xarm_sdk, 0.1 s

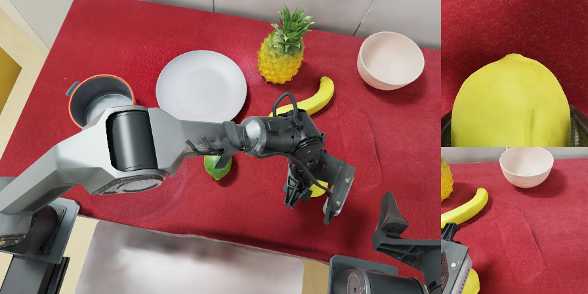R 120 -321 257, 87 -3 -49, -3 -100 1, 100. L 197 -205 28, -2 -32 -95, -96 26 -7, 60. Camera -2 -52 701, 33 7 -94, 20 -98 0
right.set_servo_cartesian([120.5, -320.9, 257.1, 178.6, -60.7, -0.4])
right.set_gripper_position(850)
left.set_servo_cartesian([197.2, -205.5, 28.5, -176.0, -18.5, -106.6])
left.set_gripper_position(515)

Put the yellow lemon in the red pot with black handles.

left.set_servo_cartesian([197.6, -198.3, 48.3, -175.9, -18.1, -106.8])
left.set_gripper_position(171)
